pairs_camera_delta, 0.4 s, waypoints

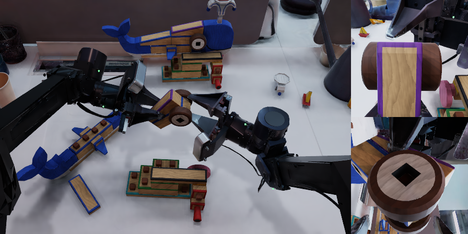R 41 -22 704, -84 -44 32, 3 -62 -78, 60. L -35 -18 702, 96 22 19, -6 78 -62, 31. Camera 707, 1 -64 -77

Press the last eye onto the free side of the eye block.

R: position x=+43 y=+17 z=-18 rotation rx=-4.0 ry=+0.1 rz=+4.6 grip=-1 | L: position x=-10 y=-2 z=+0 rotation rx=-0.2 ry=-2.2 rz=-0.4 grip=-13
